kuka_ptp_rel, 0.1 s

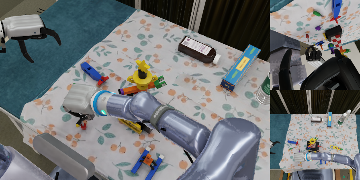R joints 68 -99 37 -82 -40 -15 -91, 268 114 83, -25 -4 -97, -18 98 0, 16, tips -36 76 127, -36 115 133, -33 84 80, -50 84 71, -68 90 65. L joints -28 -56 4 -80 105 70 -27, 361 325 167, -12 -74 -67, 89 -38 26, 92, tips 46 36 129, 49 143 139, 39 83 79, 54 84 68, 70 91 59. Camera 9 -247 822, 48 32 -82, 55 -83 0

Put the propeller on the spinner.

R: PTP_REL {A1 -0.24, A2 -0.78, A3 0.24, A4 0.73, A5 -0.21, A6 -0.32, A7 -0.47}
R: GRIP(0.0)
L: GRIP(98.6)
